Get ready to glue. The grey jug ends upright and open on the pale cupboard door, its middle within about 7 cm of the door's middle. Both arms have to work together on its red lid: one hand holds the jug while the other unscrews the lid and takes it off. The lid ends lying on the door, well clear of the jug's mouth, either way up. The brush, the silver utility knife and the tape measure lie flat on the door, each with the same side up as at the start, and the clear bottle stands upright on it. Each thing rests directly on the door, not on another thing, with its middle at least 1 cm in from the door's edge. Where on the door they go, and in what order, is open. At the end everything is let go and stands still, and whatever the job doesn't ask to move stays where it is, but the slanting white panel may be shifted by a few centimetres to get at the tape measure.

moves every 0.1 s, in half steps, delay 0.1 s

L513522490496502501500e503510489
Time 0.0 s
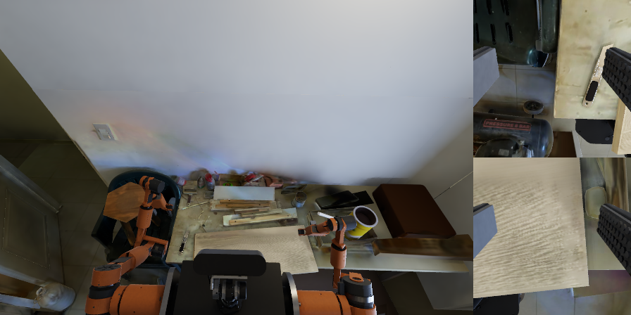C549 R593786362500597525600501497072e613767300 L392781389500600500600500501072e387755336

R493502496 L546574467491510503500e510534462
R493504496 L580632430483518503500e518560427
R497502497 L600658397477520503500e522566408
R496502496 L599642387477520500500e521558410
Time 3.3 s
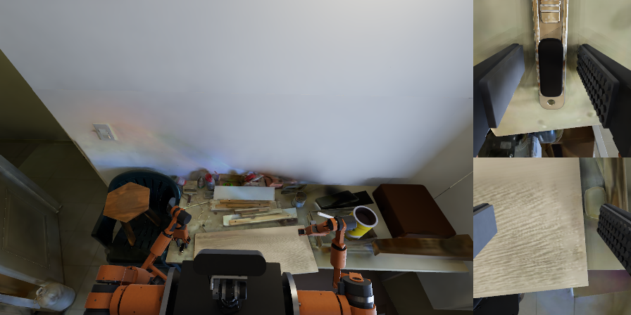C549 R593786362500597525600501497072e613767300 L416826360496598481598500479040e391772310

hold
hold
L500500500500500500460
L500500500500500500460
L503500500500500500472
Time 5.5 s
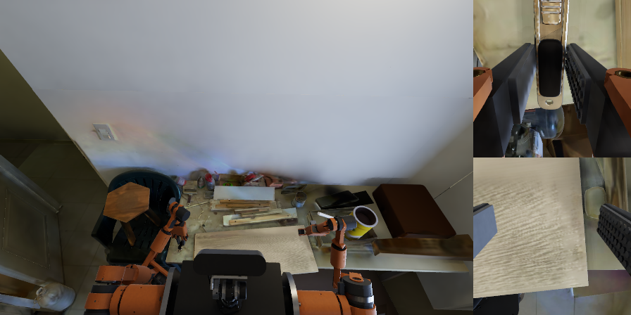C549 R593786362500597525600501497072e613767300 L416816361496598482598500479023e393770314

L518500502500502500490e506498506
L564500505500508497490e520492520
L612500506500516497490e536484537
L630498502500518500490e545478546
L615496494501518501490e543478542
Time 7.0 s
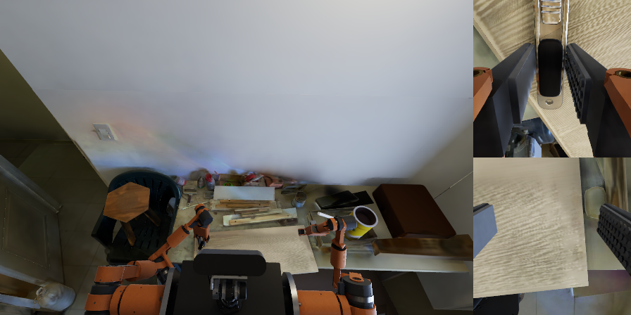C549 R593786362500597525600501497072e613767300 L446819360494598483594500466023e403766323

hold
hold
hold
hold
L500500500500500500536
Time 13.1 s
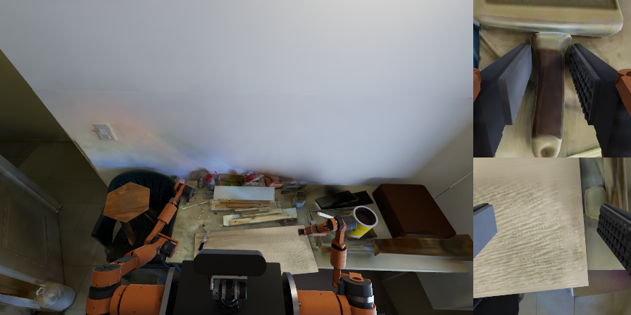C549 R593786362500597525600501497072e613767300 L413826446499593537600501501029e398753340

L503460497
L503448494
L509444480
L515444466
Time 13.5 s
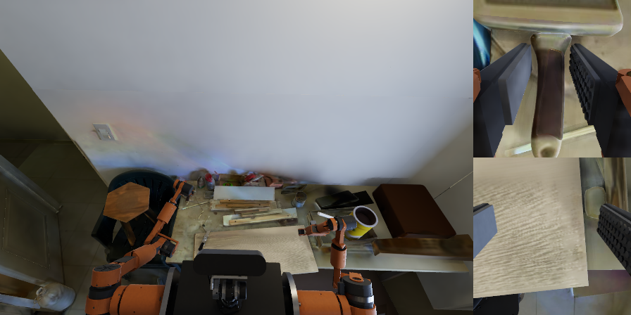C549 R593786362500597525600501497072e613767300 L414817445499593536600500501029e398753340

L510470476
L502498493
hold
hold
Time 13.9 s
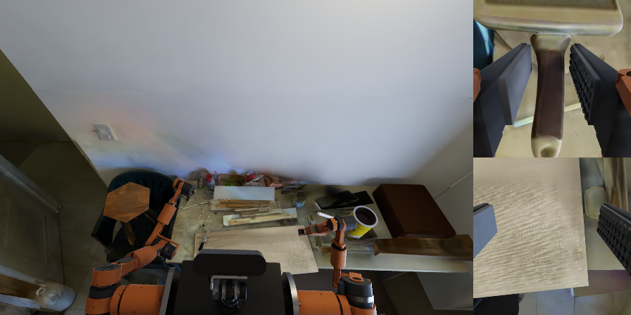C549 R593786362500597525600501497072e613767300 L416812441500593536600500501029e399755338

hold
L511496494500506500490e500502497
L548492475499524501490e500508492
L595486446497546503490e499514484
L634482411496566504490e500522477
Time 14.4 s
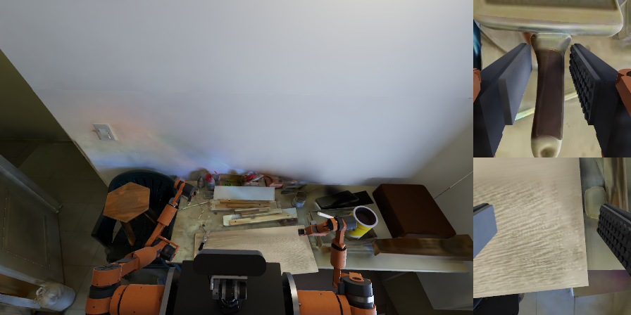C549 R593786362500597525600501497072e613767300 L423810437503593536599501488029e399756337

L659482370496584504490e502526470
L673480328494600503490e502530465
L668480289493610501490e505530462
L646476263496612499490e505530459
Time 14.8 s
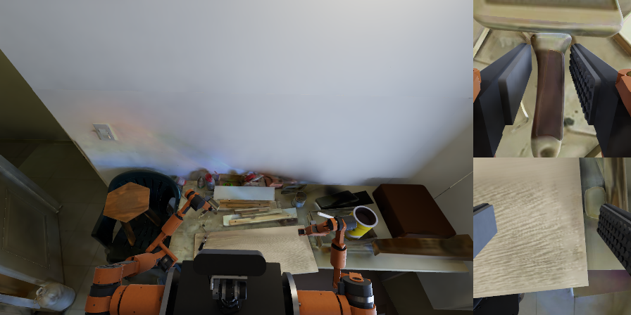C549 R593786362500597525600501497072e613767300 L458805406522595524569502427029e400761331

L616474250496610496490e505528459
L578472265497602494490e506524463
L548472294499588493490e505520468
L523476340499568493490e503514475
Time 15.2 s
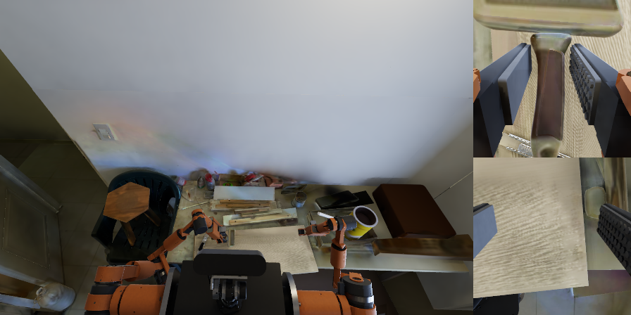C549 R593786362500597525600501497072e613767300 L481799356535594498495499400029e401766323

L508486408499538496490e502508484
L503494466499514499490e500504494
L500500494
hold
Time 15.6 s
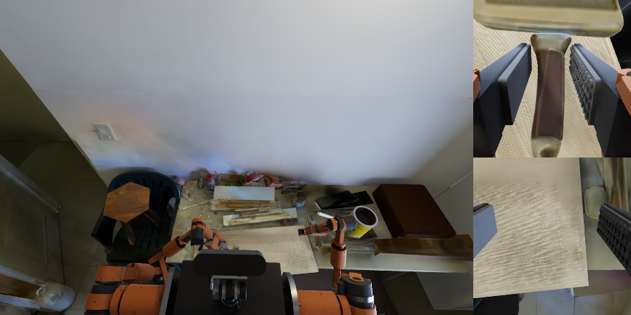C549 R593786362500597525600501497072e613767300 L483797339535593488470499404029e402768320

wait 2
L503528500e487508487
L506592503e465520461
L499640501e450526443
L492618497e458520451
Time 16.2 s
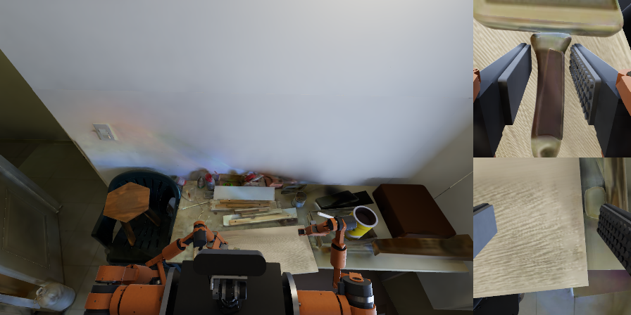C549 R593786362500597525600501497072e613767300 L484809339536593488470499405029e398770316

L493554496e479510476
L499510499
hold
hold
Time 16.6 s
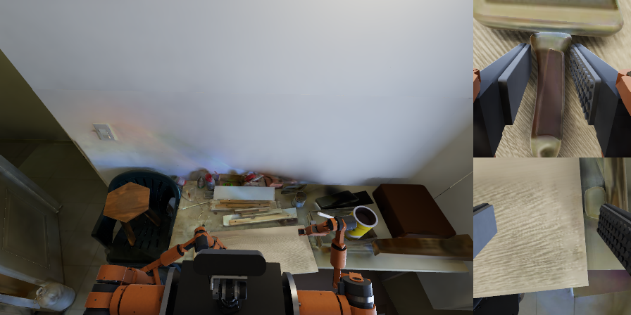C549 R593786362500597525600501497072e613767300 L482821338535593488470498405029e393773311

hold
L500500500500500500540
L500500500500500500540
L500500500500500500540
L500500500500500500522
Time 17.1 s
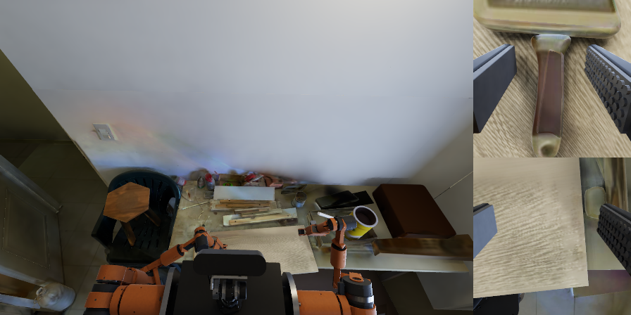C549 R593786362500597525600501497072e613767300 L482821338535593488470498405058e393773311

L500500500500500500507
hold
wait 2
L500488500
L500476500
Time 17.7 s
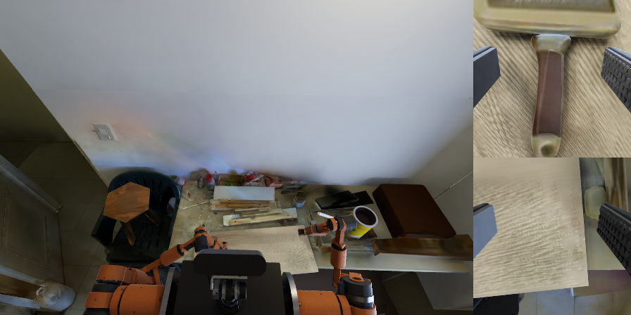C549 R593786362500597525600501497072e613767300 L482820338535593488470499405071e394773311

L501460504e533504491
L500448508e545504492
L504444510
L504444513
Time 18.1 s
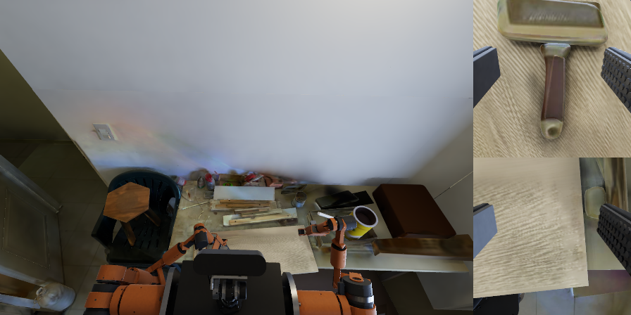C549 R593786362500597525600501497072e613767300 L483811340535593488470499405071e399773311

L503468509
L500492503e507502496
hold
hold
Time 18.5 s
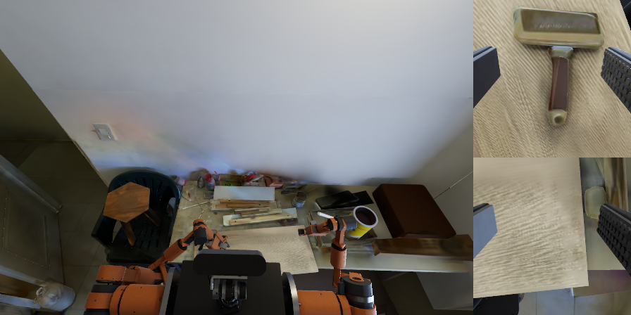C549 R593786362500597525600501497072e613767300 L483805341535593488470499405071e402771314

hold
hold
L503502509501496499500e500500497
L507506533501484499500e500500497
L512512564504468499500e503500500
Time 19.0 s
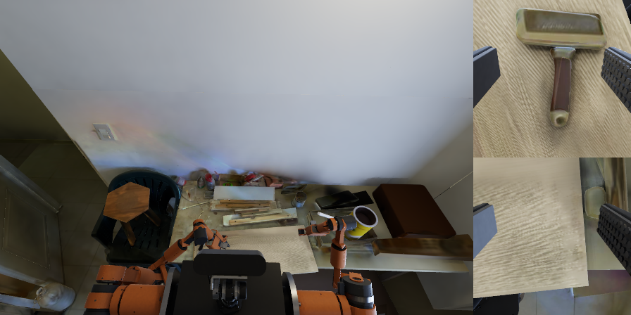C549 R593786362500597525600501497072e613767300 L483806343536593489473499404071e403772313

L513514594507454496500e501500501
L508518623509442494500e503498500
L500520648510434493500e506498503
L487516667514428489500e506498503
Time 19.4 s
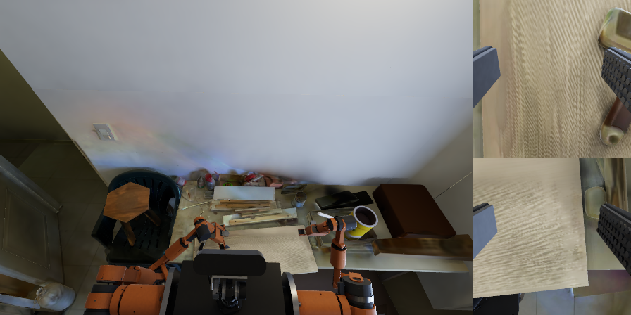C549 R593786362500597525600501497072e613767300 L485810365539592509511504401071e403772313

L471512679519426487500e504498501
L452508683521426488500e508498503
L437500685524428485500e508498503
L426494676527432482500e507498502
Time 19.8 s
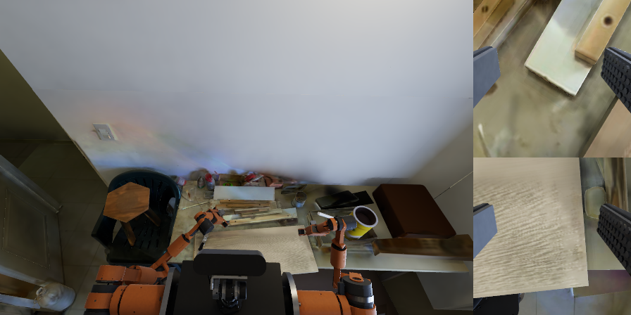C549 R593786362500597525600501497072e613767300 L477812404533584543564513425071e404771313

L417488664530440482500e507498502
L418482645533448482500e507498499
L425482621530456482500e507498499
L437482601527466482500e507498502
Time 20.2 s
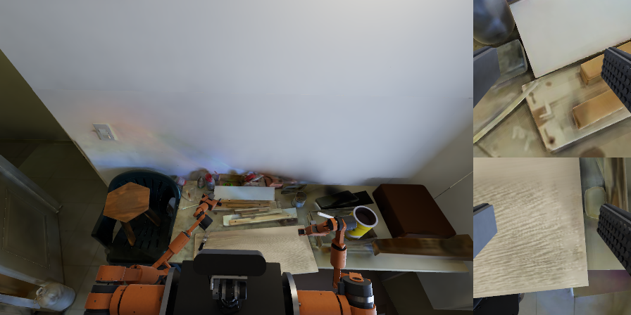C549 R593786362500597525600501497072e613767300 L460810438518567572592514464071e406771314

L449482583526476483500e506498500
L462488565524484485500e507500499
L474494548520488486500e507500499
L485498534514494489500e506498500
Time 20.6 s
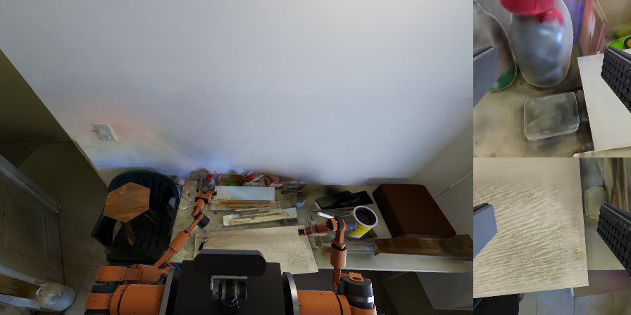C549 R593786362500597525600501497072e613767300 L450807455512550586598506483071e407770314

L493500524510496490500e504498501
L497502514507498493500e504498501
L500502508e503500500
Le501500501
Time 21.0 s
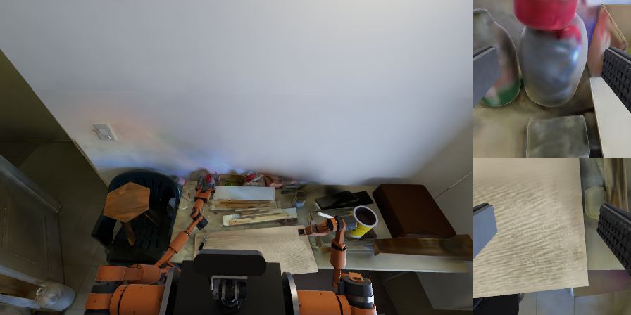C549 R593786362500597525600501497072e613767300 L449807460512544589599501486071e408770314

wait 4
Le500500500
L501500504e499498504
L503502509501498499500e494496511
L501500513503496500500e493494515
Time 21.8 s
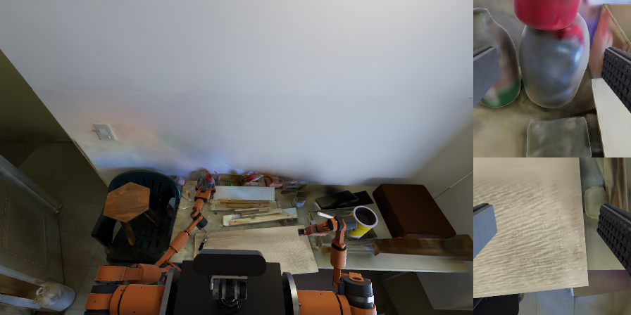C549 R593786362500597525600501497072e613767300 L449807461512543589599500487071e408770315

L503500517504496501500e493492521
L504500518506498500500e490490524
L504500518507498502500e488488525
L504498521507498502500e488486528
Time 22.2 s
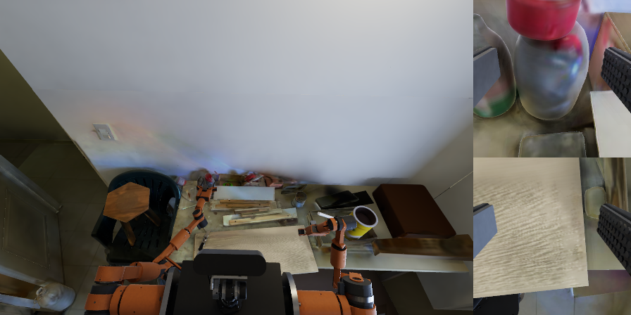C549 R593786362500597525600501497072e613767300 L450807464510540591599499490071e407768319

L505496523508500503500e488484531
L505498523510500502500e488484531
L504498521510500502500e488482531
L504498518508502503500e487482530
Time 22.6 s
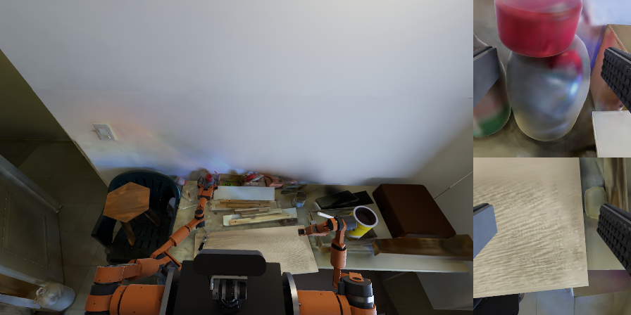C549 R593786362500597525600501497072e613767300 L451807469509534594600499491071e404764326

L505500517507504502500e488482528
L504502516507504502500e488482525
L501502513507504502500e490484524
L501502510506504500500e491486520
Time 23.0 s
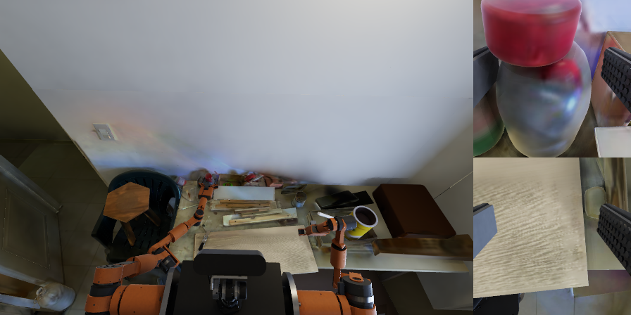C549 R593786362500597525600501497072e613767300 L452807472511529595599499489071e402761331

L500504508504504501500e493488515
L501502507e494492511
Le497496506
Le497500500
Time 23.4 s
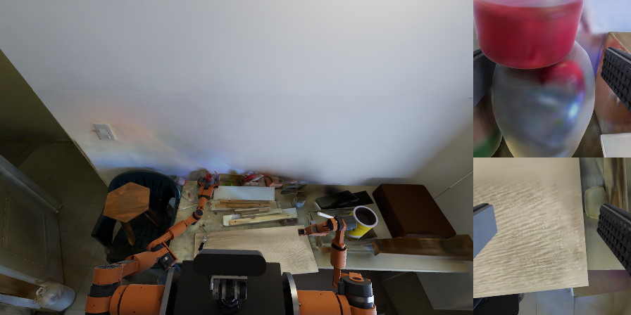C549 R593786362500597525600501497072e613767300 L452808474513527596599500487071e401759334

hold
hold
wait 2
L497502500500502500460
L496500501500502500460
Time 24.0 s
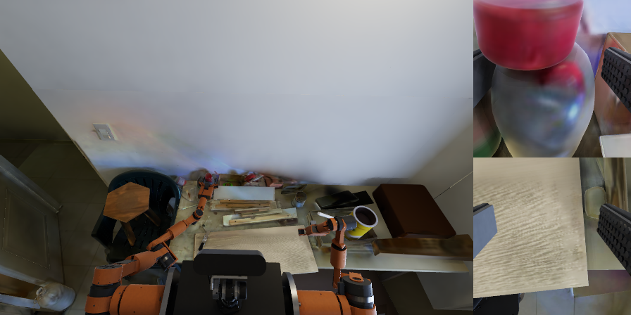C549 R593786362500597525600501497072e613767300 L452808474513526596599500487066e400758335

L496500501500500500460
L497502500500500500460
L500500500500500500460
hold
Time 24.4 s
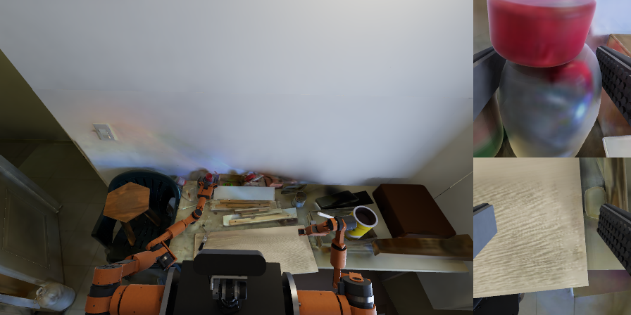C549 R593786362500597525600501497072e613767300 L452808474514526595599499486062e399758335

hold
hold
L500488500
L500476500
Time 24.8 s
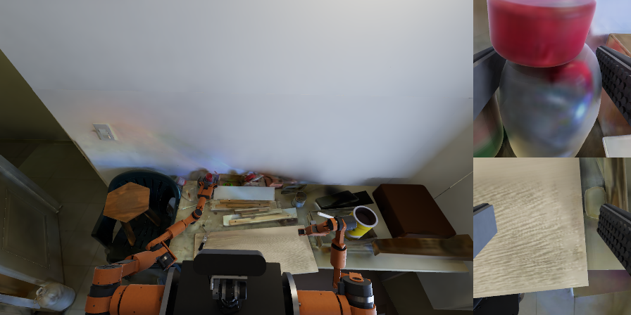C549 R593786362500597525600501497072e613767300 L452808474514527595599500486062e399759334

L500458497
L500436497
L499434493
L497436491
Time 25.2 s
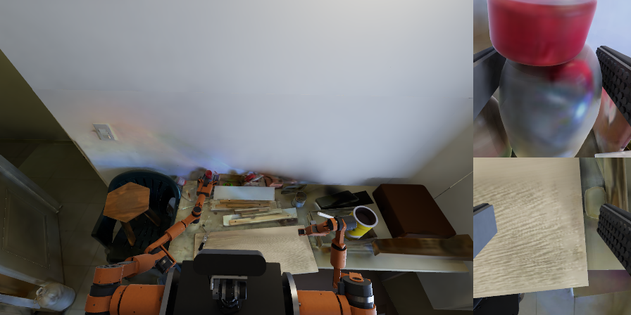C549 R593786362500597525600501497072e613767300 L452798473514527595599501486062e397761331

L497434486
L499432482
L497436475
L498434469
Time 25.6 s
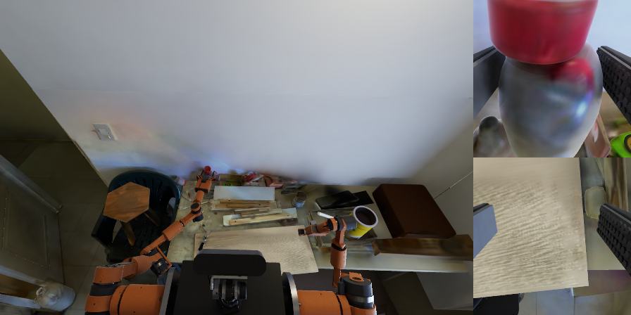C549 R593786362500597525600501497072e613767300 L451783470513527595599500486063e392762329

L499432462
L496434456
L499462473
L499492493
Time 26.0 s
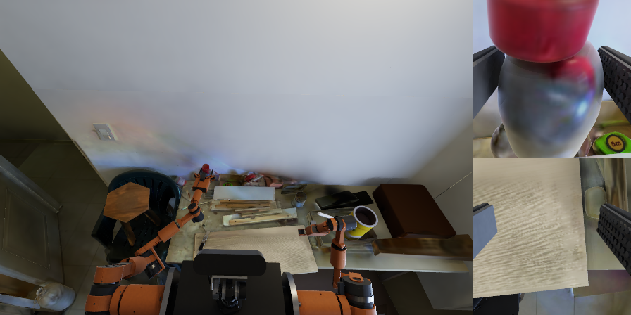C549 R593786362500597525600501497072e613767300 L451769463513527595599500486063e387762329

hold
hold
hold
L511502494500504500490e501502499
L541514474496512501490e502506493
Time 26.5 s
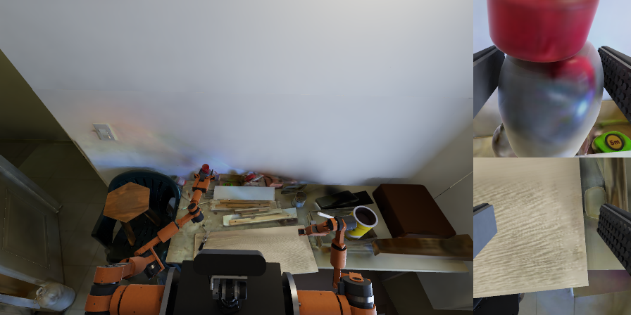C549 R593786362500597525600501497072e613767300 L451769462514527595599500486064e386762328

L580530447493522504490e503510486
L611542422490534507490e505516479
L639546393490544507490e506520472
L654542366490550504490e506522466
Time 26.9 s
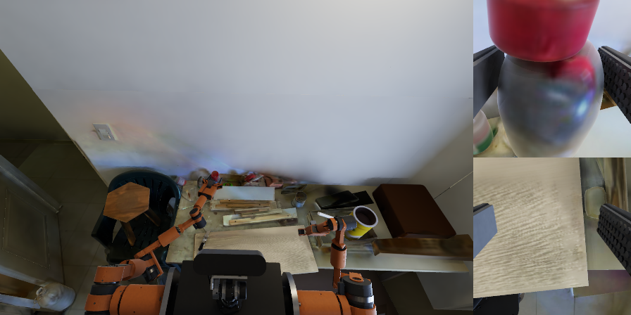C549 R593786362500597525600501497072e613767300 L470776449531534589594504466064e386765325

L666536338491556503490e508524462
L665520320494556497490e508524459
L652508310496556496490e508522459
L637490305499556493490e508520459
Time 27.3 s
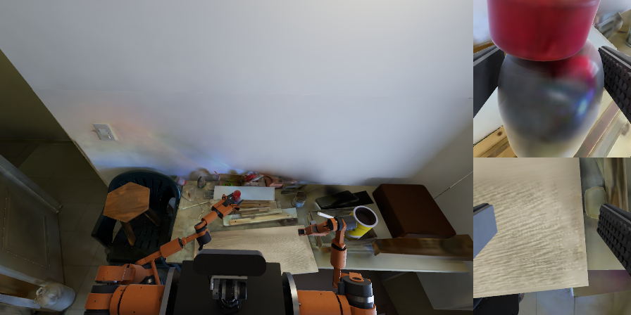C549 R593786362500597525600501497072e613767300 L505782413564538567572503430064e388769317

L614476313500550489490e506518460
L593466329502542487490e506516463
L568466358502534487490e505512470
L548468392502526487490e503510477
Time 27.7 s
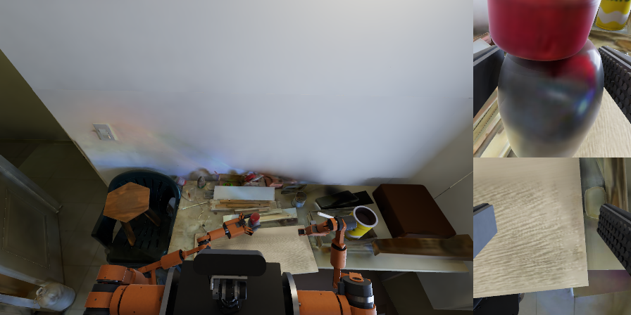C549 R593786362500597525600501497072e613767300 L528776375586532540542501409064e389773309

L525480439502514493490e503506486
L509492477e501502496
L501498496
hold
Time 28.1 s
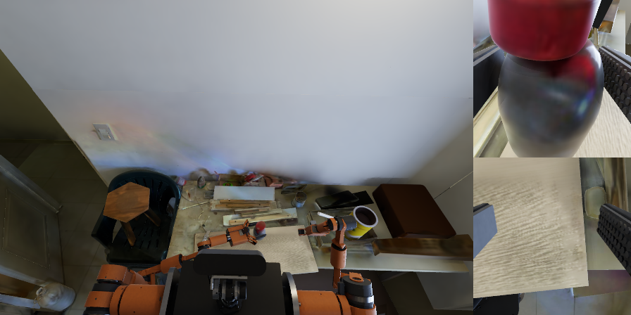C549 R593786362500597525600501497072e613767300 L533773364590527533534500406064e390774307

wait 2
L504516501e501502496
L510562504e500506486
L508612506e497508475
L500636500e496510467
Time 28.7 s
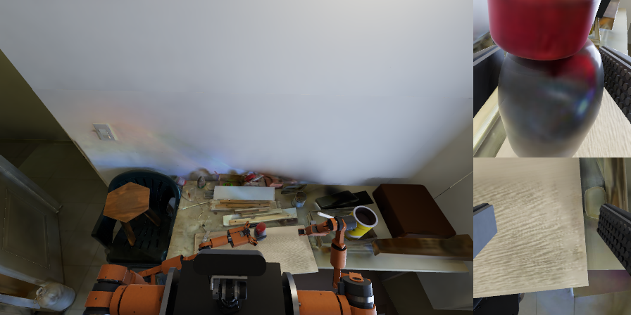C549 R593786362500597525600501497072e613767300 L534782365591527533534500406064e389775305

L492628494e496508470
L490584493e497506480
L497532497e500502492
hold
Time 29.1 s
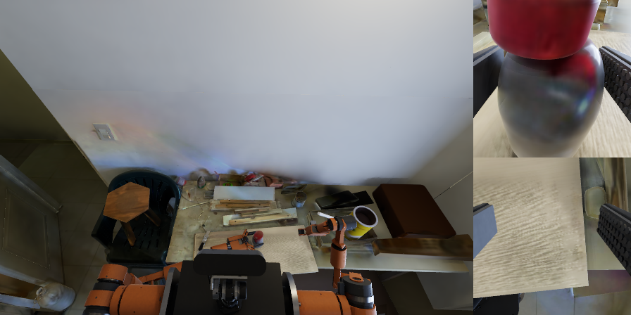C549 R593786362500597525600501497072e613767300 L533804364591527532534500406064e389776300

hold
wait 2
R479504504497492500500e490500510
R422510512491472503500e460500536
R358510518486446505500e423496567
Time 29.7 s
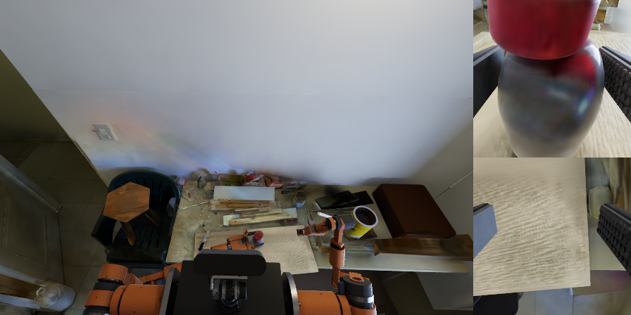C549 R589787363498597523600501503072e609767303 L533804364591527533534500406064e389776300

R316502518483426503500e394484589
R296490509484414496500e379470599
R311480498486412489500e377456595
R339472490489418483500e384448582
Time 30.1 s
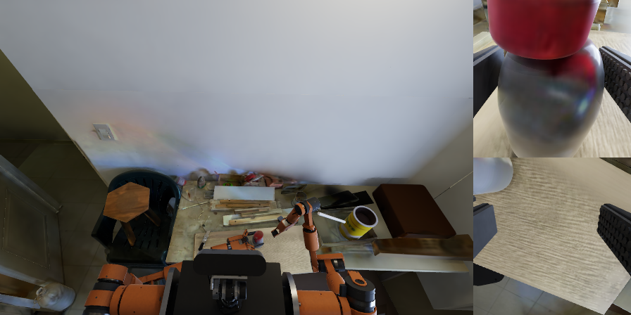C549 R550788365491599506582504556072e589763320 L533804364591527533534500406064e389776300

R384476487495436483500e409454558
R435482494499462487500e446470533
R476492498500486494500e477486514
R494498500
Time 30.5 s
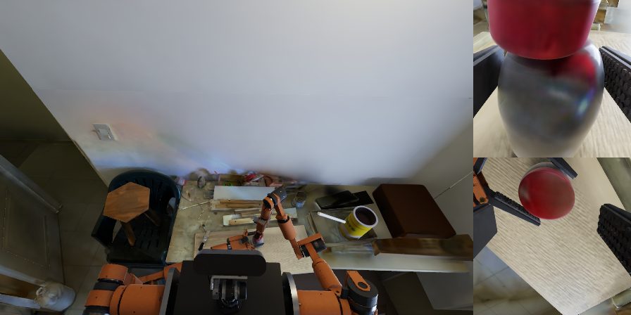C549 R529783363500600500554500584072e572755331 L533804364591527533534500406064e389776300

hold
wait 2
R497526503e506512489
R491576506e515530466
R491586503e517534461
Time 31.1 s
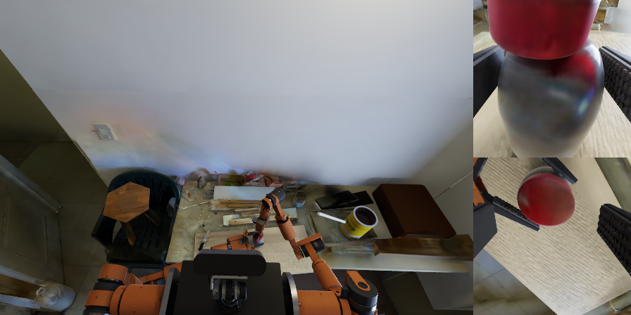C549 R528788364500600501554499584072e572756330 L533804364591527533534500406064e389776300

R497544497e509518480
R501510499
hold
hold
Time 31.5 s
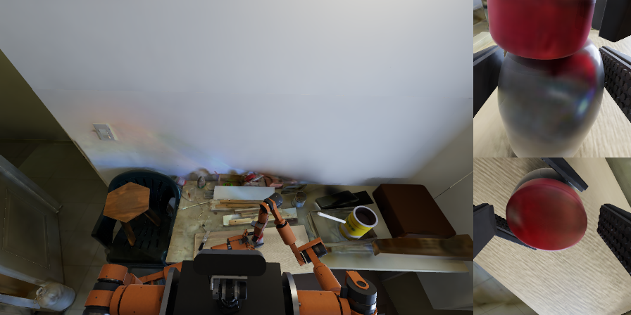C549 R528796364500600500554500584072e574760326 L533804364591527533534500406064e389776300

hold
R500500500500500500460
R500500500500500500460
R500500500500500500460
R500500500500500500460
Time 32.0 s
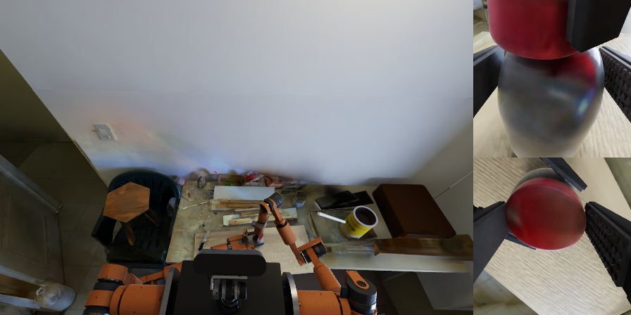C549 R528796364500600500554499584054e574760326 L533804364591527533534500406064e389776300

R500500500500500500460
R500500500500500500460
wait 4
R500500500500454500490
R499500499500408500490
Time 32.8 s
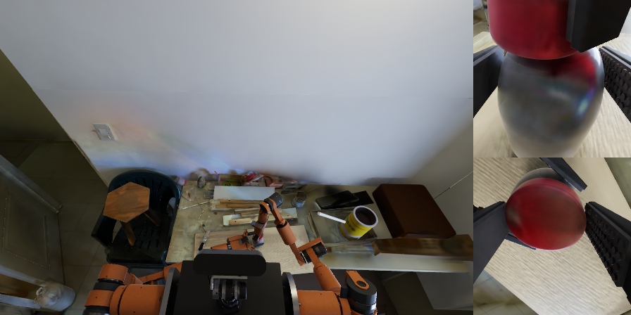C549 R528796364500600500548499588054e575759326 L533804364591527533534500406064e389776300

R500500500500396500490
R503500503500398500490
R503500503500398500490
R501500501500398500490
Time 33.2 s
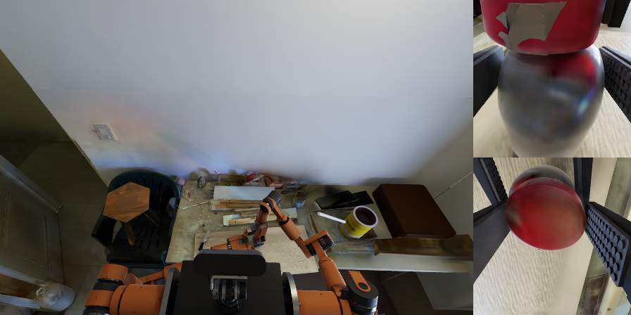C549 R528796364500600500482500598054e583755332 L533804364591527533534501406064e389776300

R501496501500446500490
R501492501500492500490
R500494500500454500490e503494506
R500498500500408500490e514484514
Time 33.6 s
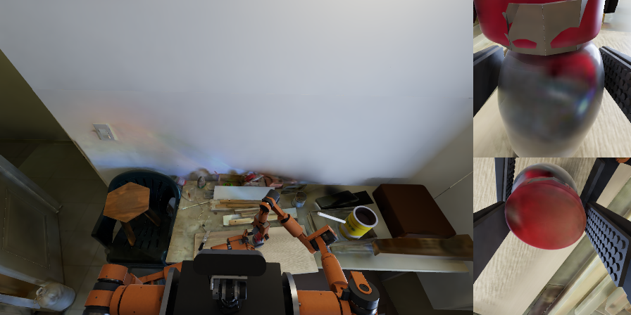C549 R528795364500600500435500576054e588751337 L533804364591527533533501406064e389776300

R501500501500400500490
R501498501500400500490
R501498501500398500490
R501502501500398500490e513486510
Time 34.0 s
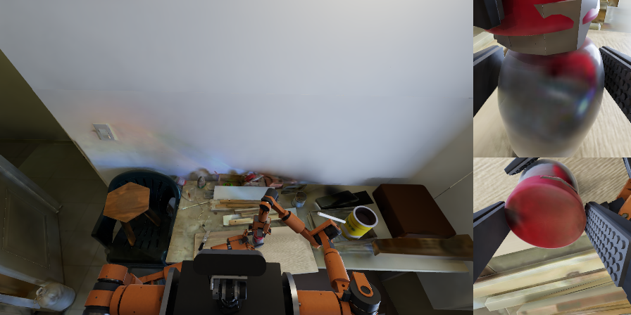C549 R528794365500600501400500509054e592746341 L533804364591527533534500406064e389776300

R500492500500444500490e494504497
R500484497500492500490
R501488499
hold
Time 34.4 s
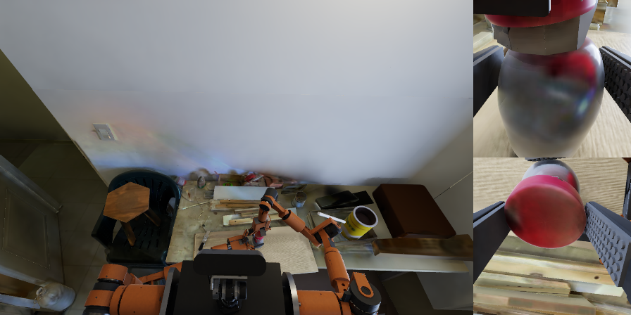C549 R527793364500600500403500474054e592744343 L533804363591527532534500406064e389776299

hold
hold
R501484499
R500468500
R514462500
